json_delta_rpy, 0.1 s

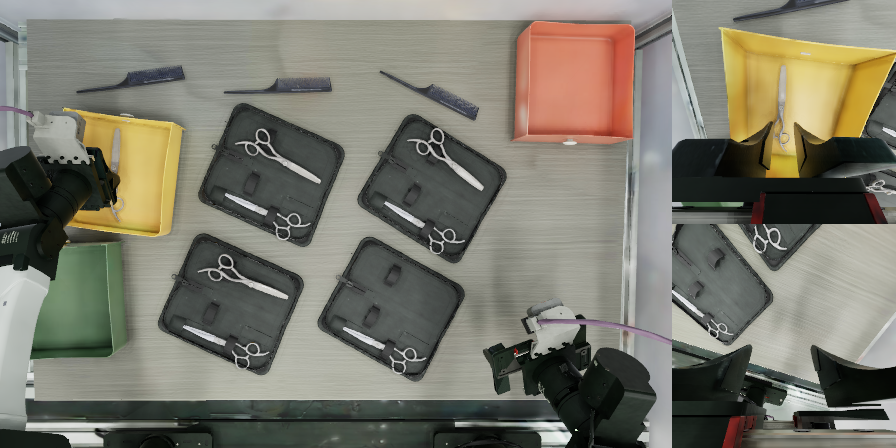R 237 -313 130, 45 18 -88, 35 -94 -1, 92. L 503 383 57, 56 -2 -83, -2 -100 1, 32. Camera 450 -5 844, -3 -2 -100, 1 -100 2

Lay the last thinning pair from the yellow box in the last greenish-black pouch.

{"right": {"position": {"x": -0.2, "y": -1.0, "z": 0.2}, "grip": 1.00}, "left": {"position": {"x": 0.3, "y": -0.6, "z": 1.5}, "rotation": {"roll": -0.2, "pitch": 0.0, "yaw": -0.1}, "grip": 0.35}}
